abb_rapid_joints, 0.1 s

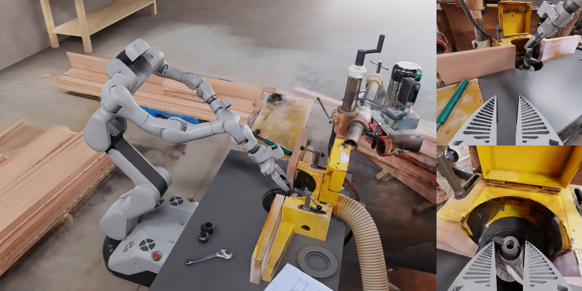R joints -6 16 -3 -66 -15 -70 6, 774 -47 120, 64 13 -76, 21 -98 0, 58. L joints 103 47 -28 -136 -46 27 -9, 449 256 141, 78 -38 -50, -43 -90 0, 41. Camera 955 -1459 1288, -29 77 -56, 94 35 0
T_ROB_R: MoveAbsJ [-6.4,16.2,-3.0,-65.5,-15.4,-69.8,6.1], vmax, fine, tool0;
T_ROB_R: g_MoveTo 58.0;
T_ROB_L: MoveAbsJ [102.6,47.3,-27.9,-136.2,-45.7,26.9,-8.9], vmax, fine, tool0;
T_ROB_L: g_MoveTo 40.7;

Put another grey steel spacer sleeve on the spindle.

T_ROB_R: MoveAbsJ [-6.5,16.2,-3.0,-65.6,-15.4,-69.8,6.1], vmax, fine, tool0;
T_ROB_R: g_MoveTo 62.4;
T_ROB_L: g_MoveTo 42.3;
